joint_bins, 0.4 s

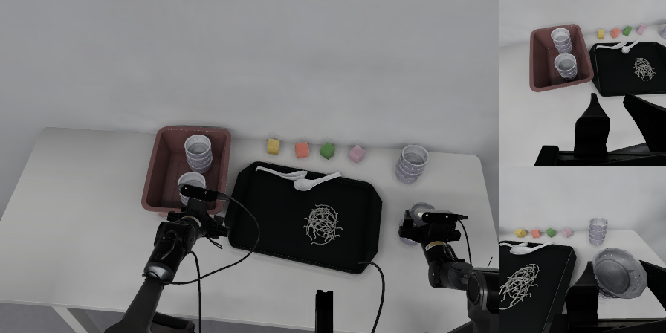R joints -1 85 -15 0 -42 -1, 343 -303 125, 91 -1 -41, -1 -100 0, 74. L joints -9 54 -37 -5 36 7, 256 243 207, 64 -16 -75, -24 -97 0, 49. Camera -322 98 1237, 58 4 -81, 7 -100 0

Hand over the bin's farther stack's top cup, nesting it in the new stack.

129 128 117 133 147 126 162 128 128 128 128 128 128 129
